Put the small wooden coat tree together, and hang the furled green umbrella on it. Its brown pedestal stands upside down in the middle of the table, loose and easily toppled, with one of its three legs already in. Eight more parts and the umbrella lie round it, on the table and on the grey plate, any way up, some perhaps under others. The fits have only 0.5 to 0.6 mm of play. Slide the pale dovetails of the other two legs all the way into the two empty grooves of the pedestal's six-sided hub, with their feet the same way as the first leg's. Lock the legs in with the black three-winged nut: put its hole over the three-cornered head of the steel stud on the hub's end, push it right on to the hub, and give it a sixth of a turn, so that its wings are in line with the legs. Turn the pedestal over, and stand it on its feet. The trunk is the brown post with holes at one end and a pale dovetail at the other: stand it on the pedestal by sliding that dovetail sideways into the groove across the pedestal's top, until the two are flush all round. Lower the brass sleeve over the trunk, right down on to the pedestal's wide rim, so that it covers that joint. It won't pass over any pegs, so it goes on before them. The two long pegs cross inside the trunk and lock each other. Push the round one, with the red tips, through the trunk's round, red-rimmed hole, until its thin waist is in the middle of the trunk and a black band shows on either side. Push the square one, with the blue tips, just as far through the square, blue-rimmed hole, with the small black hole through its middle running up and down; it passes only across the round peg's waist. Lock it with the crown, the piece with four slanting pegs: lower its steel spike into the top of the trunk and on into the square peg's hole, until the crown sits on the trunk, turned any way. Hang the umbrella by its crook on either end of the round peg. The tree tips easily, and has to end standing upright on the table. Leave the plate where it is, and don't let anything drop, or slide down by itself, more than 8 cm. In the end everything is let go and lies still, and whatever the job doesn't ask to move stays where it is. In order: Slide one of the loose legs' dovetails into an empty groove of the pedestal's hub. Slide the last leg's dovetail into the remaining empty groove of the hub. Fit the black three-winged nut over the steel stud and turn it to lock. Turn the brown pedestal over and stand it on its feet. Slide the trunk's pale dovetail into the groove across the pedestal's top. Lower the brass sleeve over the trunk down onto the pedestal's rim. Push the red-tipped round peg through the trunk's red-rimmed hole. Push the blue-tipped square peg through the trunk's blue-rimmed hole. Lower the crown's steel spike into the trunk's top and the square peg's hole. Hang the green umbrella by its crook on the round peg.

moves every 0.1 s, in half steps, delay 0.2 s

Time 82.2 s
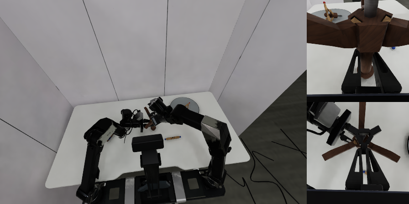C549 R497658360464576553582499558010 L495684365598516508508501400022

R496500499
R498496500
R498494500
R498494500
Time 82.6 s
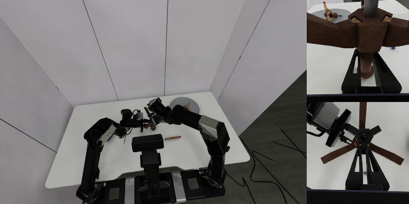C549 R497659360464577553582499557010 L495684365598516508508501400022

R498494500
R498496498
hold
hold
hold
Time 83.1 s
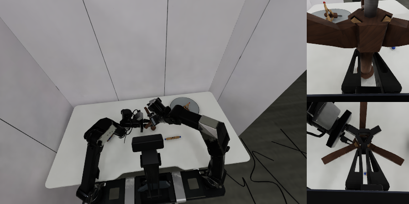C549 R496659360464576553582499557010 L495684365598516508508501400022

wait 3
R500504500
R500510500
R500508498
R500504498
hold
hold
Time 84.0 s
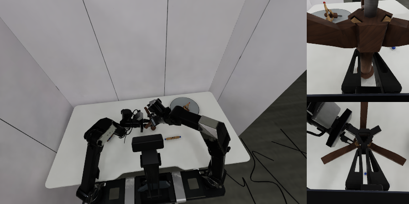C549 R496660360464576553582500557010 L495684365598516508508501400022

hold
R502504502
R502508502
R502510502
R502508500
R502510500
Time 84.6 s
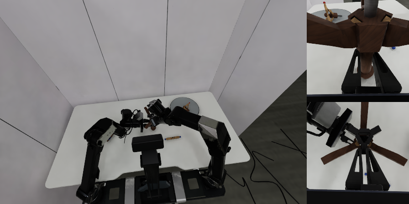C549 R496661360463576553582500557010 L495684365598516508508501400022

R502512500
R502510500
R502506500
hold
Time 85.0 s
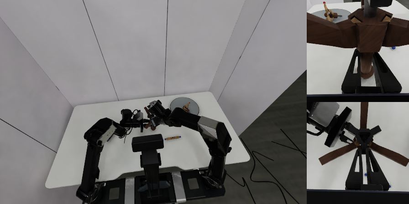C549 R496663360464576554582499557010 L495684365598516508508501400022

hold
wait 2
R502508500
R502514498
R502516498
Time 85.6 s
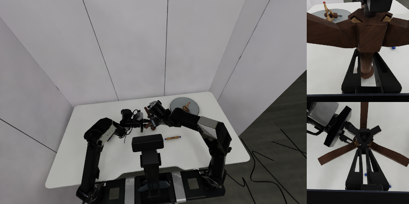C549 R496663360463576554582499557010 L495684365598516508508501400022

R502516498
R500516500
R500512500
R502506500
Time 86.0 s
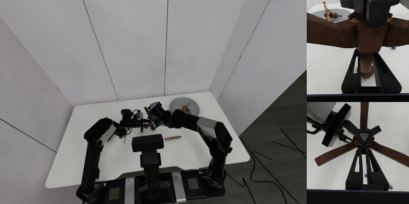C549 R497666360463576554582500557010 L495684365598516508508501400022

R502504500
R500500502500500500490
R498496502502500502490
R498498502
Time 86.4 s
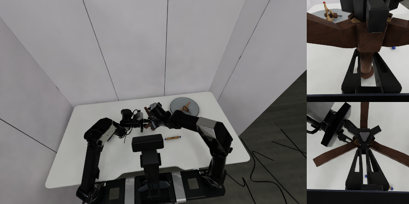C549 R497666360463576554582500557010 L495684365598516508508501400022

hold
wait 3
R502500502500494500490
R502500502500488500490
R504500503500486500490
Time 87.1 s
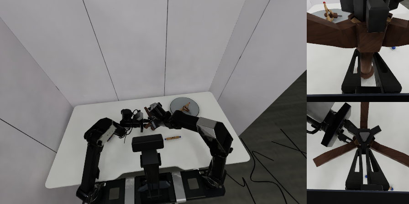C549 R497666360462575554581500558010 L495684365598516508508501400022

R503500504500484500490
R503500504500480500490
R503500504500478500490
R503500504500480500490
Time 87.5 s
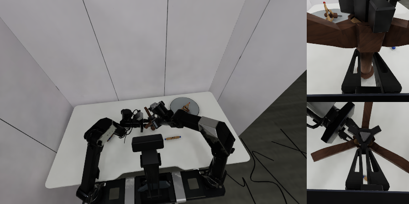C549 R497666361456576548573499568010 L495684365598516508508501400022

R505500505500480502490
R503500504500478502490
R503500504500480500490
R503500504500480500490
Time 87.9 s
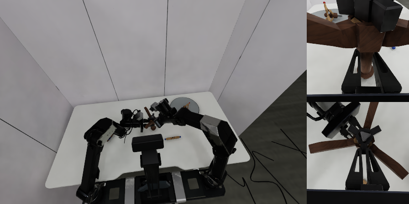C549 R498666361448575541561499579010 L495684365598516508508501400022

R503500504498478500490
R503500506498478500490
R503500506500480500490
R501500506500480500490
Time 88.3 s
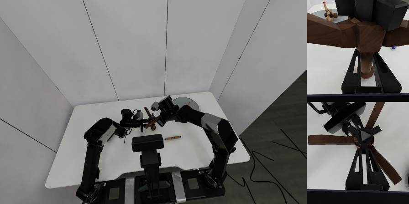C549 R498666362443575532548499588010 L495684365598516508508501400022

R501500506500480500490
R501500506498480500490
R501500506498478500490
R501500506500478500490
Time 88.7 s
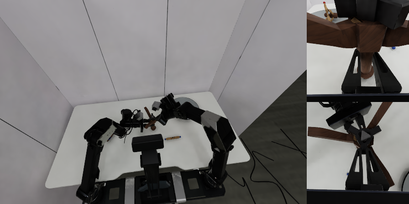C549 R499666363439575524535499594010 L495684365598516508508501400022

R501500506500480500490
R501500506498480500490
R501500506498478500490
R499500506498478500490
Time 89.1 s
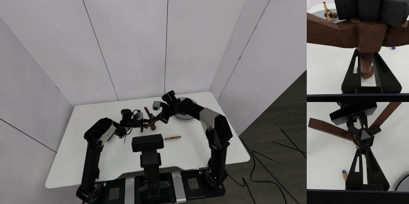C549 R499666364436576514519498598010 L495684365598516508508501400022

R501502506498480500490
R499502504498482500490
R499502504498484500490
R499500504498486500490
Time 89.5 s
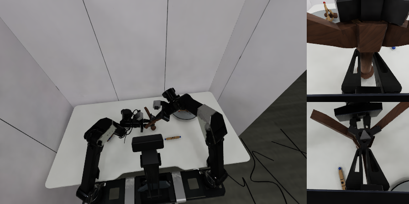C549 R499666365435576504504498600010 L495684365598516508508501400022

R499500504498486500490
R499500504498488500490
R500500502498490502490
hold
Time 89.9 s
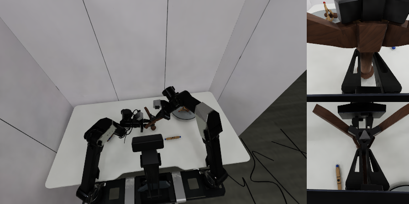C549 R499666365435576497494499600010 L495684365598516508508501400022

hold
hold
hold
R500500500500500500514
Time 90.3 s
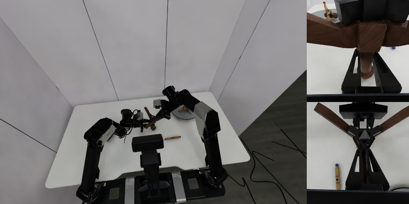C549 R499666366435576495492499600010 L495684365598516508508501400022

R500500500500500500514
R500500500500500500511
hold
hold
hold
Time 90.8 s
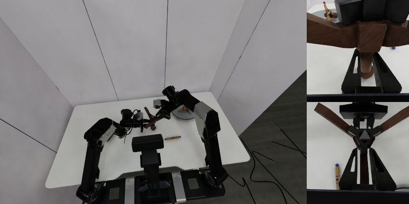C549 R499666366435575495492499600023 L495684365598516508508501400022

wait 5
R518476500504498501500
R536452501506498501500
R538448505
R514462500518494500500
R493478493532486500500
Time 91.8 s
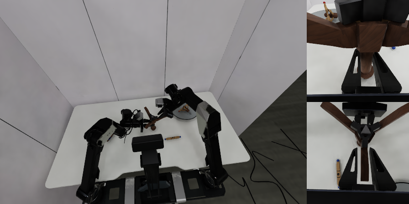C549 R504660365435576496491497600023 L495684365598516508508501400022

R484484482536484501517 L497474506496500503490
R483484476534484501517 L495448509491498507490
R485486474534484501510 L486444514483494510490
R485490476534484501500 L480446515480492511490
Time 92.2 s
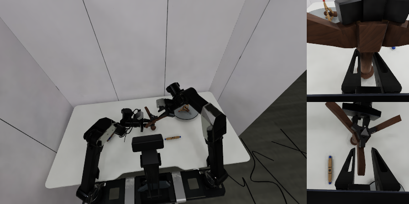C549 R503656364435575508481474595038 L495684366597521508509494401022

R486490472536484501500 L476444511480492511490
R488488470536486501500 L477440505480494511490
R490486466536486501500 L474446499481494509490
R492486467536486503500 L473452494481492509490
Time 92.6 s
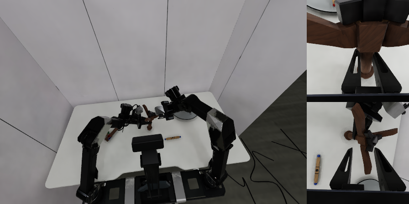C549 R500654360433572520472451582040 L489683368592537509520474406022

R495488463536488505500 L469462488478492511490
R497488461536488505500 L472464484479492509490
R501488460536488503500 L470464480479492509490
R503488460536490505500 L469466476477492509490
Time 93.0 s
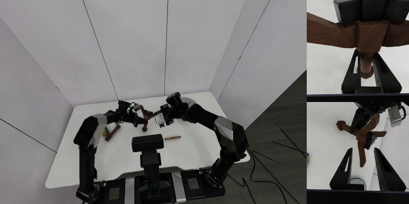C549 R499651355429563533467430564040 L482682366586550506531458415022

R501492460536490505500 L467464473477492509490
R499494462536490505500 L468464471477492509490
R484496470536492505500 L468460465477492509490
R471498476538492505500 L469460462477492509490
